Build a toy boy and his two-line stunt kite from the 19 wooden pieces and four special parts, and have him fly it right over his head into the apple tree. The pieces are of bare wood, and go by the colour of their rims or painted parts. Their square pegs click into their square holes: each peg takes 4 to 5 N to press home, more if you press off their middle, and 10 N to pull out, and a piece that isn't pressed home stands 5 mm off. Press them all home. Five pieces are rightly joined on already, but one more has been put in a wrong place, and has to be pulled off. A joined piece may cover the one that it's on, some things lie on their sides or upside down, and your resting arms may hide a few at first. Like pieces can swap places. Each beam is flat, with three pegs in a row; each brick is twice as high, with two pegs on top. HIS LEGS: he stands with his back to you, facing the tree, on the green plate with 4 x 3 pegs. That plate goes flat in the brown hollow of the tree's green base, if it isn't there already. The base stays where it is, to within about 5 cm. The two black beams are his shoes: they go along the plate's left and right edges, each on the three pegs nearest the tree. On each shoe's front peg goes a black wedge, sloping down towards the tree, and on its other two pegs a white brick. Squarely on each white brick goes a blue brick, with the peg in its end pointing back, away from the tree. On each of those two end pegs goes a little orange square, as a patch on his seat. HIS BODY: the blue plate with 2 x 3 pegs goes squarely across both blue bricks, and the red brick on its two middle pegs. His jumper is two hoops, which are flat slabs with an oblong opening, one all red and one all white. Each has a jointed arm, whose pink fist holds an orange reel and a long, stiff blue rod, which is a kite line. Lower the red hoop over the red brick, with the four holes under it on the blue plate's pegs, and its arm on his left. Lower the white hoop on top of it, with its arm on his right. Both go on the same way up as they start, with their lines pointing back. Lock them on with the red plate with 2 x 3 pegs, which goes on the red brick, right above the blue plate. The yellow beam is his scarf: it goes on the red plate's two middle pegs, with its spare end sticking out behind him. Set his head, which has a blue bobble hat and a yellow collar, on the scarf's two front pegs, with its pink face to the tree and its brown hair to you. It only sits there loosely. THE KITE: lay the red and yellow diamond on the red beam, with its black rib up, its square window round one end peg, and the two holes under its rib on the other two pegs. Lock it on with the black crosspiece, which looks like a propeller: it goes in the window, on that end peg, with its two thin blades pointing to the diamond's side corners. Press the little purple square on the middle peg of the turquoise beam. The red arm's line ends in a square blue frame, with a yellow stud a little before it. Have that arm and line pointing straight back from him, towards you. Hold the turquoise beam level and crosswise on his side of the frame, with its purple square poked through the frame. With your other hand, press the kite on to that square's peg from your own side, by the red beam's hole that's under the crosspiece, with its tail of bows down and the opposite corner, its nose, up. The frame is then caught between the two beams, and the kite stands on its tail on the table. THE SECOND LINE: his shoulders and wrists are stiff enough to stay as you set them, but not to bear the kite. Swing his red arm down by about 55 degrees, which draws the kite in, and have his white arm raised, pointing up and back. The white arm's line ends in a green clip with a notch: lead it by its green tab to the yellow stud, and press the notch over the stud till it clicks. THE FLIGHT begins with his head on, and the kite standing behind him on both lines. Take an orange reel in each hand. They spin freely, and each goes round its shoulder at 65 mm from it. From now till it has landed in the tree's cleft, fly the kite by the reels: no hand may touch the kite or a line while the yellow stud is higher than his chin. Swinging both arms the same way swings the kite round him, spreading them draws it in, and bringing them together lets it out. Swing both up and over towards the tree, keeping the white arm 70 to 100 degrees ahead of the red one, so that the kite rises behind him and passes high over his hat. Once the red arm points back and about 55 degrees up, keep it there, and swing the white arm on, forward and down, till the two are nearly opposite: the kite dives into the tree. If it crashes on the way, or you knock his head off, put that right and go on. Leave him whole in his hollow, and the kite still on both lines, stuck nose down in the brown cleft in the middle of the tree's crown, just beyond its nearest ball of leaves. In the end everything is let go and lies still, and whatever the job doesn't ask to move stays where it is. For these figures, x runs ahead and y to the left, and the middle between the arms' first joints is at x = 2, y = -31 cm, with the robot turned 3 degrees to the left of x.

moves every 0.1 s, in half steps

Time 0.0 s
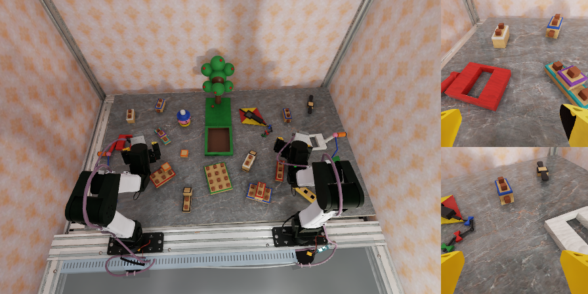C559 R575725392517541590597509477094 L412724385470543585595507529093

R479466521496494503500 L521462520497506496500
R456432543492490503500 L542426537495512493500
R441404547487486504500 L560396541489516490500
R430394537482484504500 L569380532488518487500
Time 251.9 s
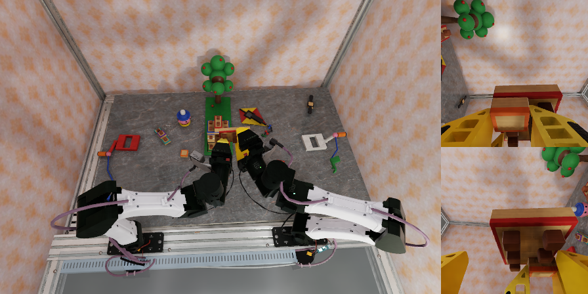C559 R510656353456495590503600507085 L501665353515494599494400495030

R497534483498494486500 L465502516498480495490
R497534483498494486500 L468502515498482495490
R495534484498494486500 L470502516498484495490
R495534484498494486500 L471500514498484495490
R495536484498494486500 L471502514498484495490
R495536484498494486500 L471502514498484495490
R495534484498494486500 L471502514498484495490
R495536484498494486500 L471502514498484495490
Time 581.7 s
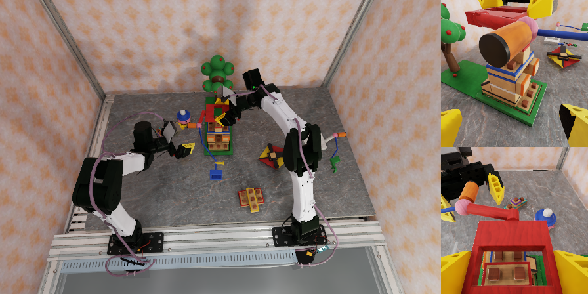C559 R492691404413549501501499600078 L466706387585525547548500412092

R503504486495496502490
R502502487496496503490
R502508487495498502490
R502512487492498503490
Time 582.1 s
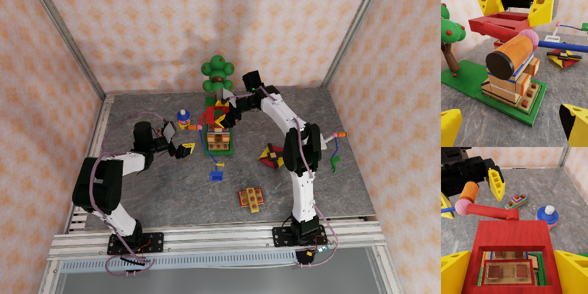C559 R492694404413549501500499600078 L466706387585525547548500412092

R501506489492498503490
R501498489494498504490
R501494489494498504490
R502496487492498503490
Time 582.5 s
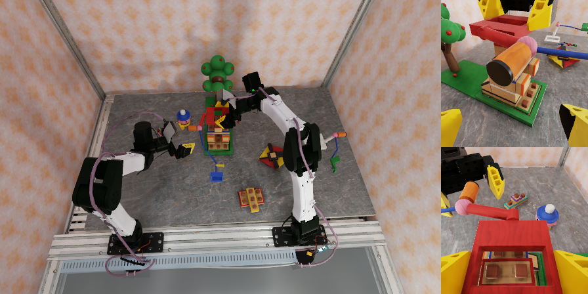C559 R492694404413549501500499600078 L466706387585525547548500412092

R502494487492498503490
R502494487492498503490
R502494487492498503490
R502494487492498503490
R502494487492498503490
R502494487492498503490
R502494487493498501490
R500494487493498501490
R500494487493498501490
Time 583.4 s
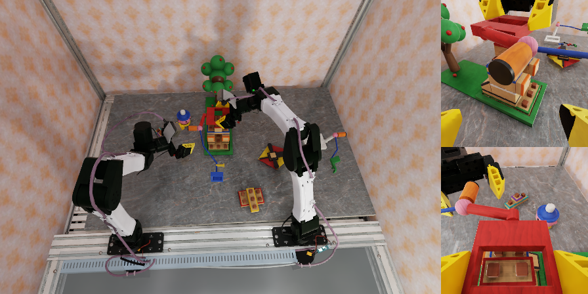C559 R493695404413549501500500600078 L466706387585525547548500412092

R499494488495498502490
R498492490495498502490
R498492490
R500502491
R500520491497496501490
R501530489
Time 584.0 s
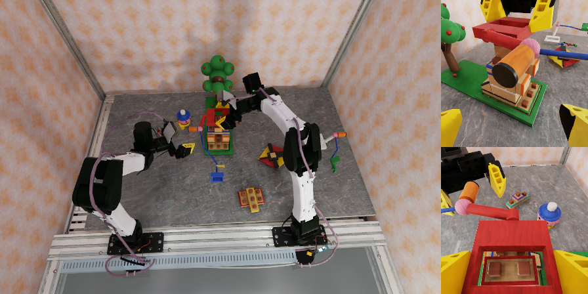C559 R493695403413549500500501600078 L466706387585525547548500412092

R499526493
R496508498505496503490
R496496503509496504490
R496494503507496504490
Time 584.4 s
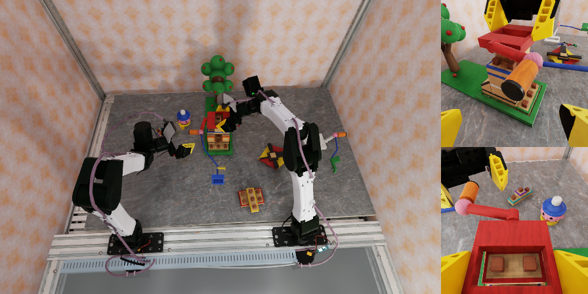C559 R493699402413550498500503600078 L466706387585525547548500412092

R497496501504496504490
R496494500504496504490
R496494500504498504490
R496494500504498504490
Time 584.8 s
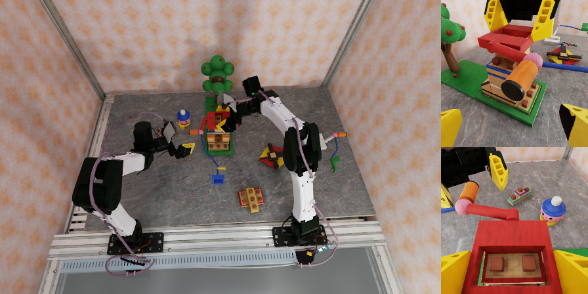C559 R493699402413550499500502600078 L466706387585525547548500412092

R496494500
R496492498
R496492498
R496490498
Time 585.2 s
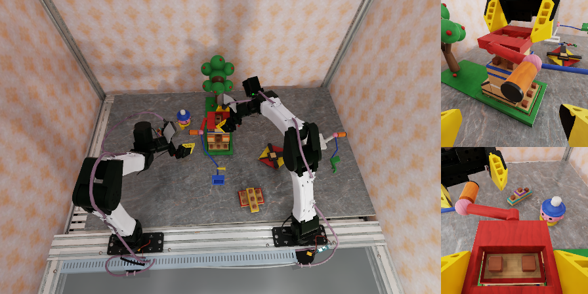C559 R493700402413549499499502600078 L466706387585525547548500412092

R496492498
R496492498
R496490498
R496492498
R496492498
R496490498
R496490498
R496492498
R496492498
R496492498
R496492498
R496490498
R496492498
R496492498
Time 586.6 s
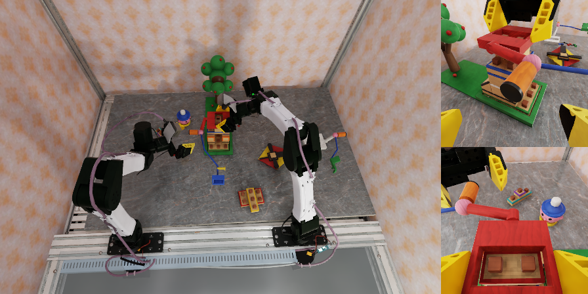C559 R493700402413549499499501600078 L466706387585525547548500413092

R499492497
R499492497
R497492496
R497492496
R498490499
R499492497
R499492497
R499492497
R499490497
R497494496
R497498496
R497500496
R497502496501498503490
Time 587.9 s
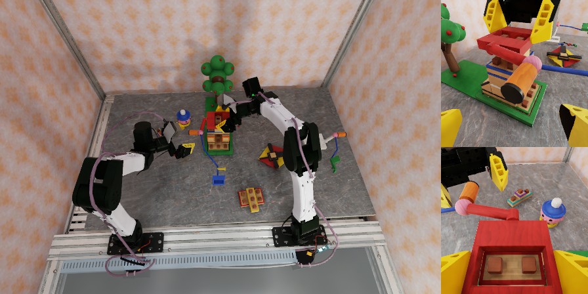C559 R493700402412548499499501600078 L466706387585525547548500413092

R499504497
R499506497
R499504497
hold
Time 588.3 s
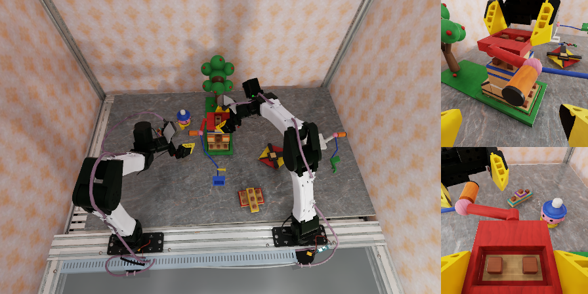C559 R493701402412547498498501600078 L466706387585525547548500413092

hold
hold
R499506497
R499512497
R500514500
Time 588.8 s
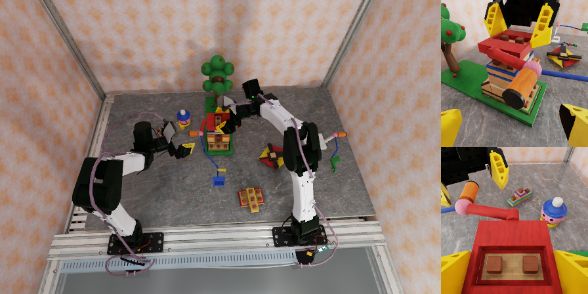C559 R493702402412547498498500600078 L466706387585525547548500413092

R500516500
R500518500
R500522500
R500522500497500496490
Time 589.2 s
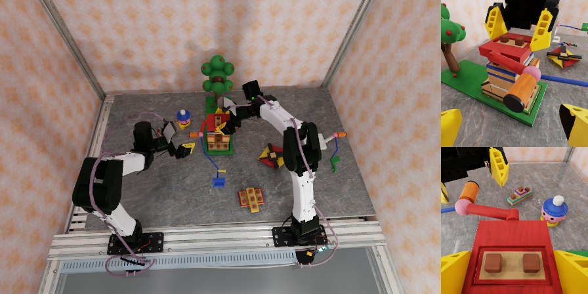C559 R493703402412547499498500600078 L466706387585525547548500413092

R500524500
R500528500
R499532502
R502540501495500493490
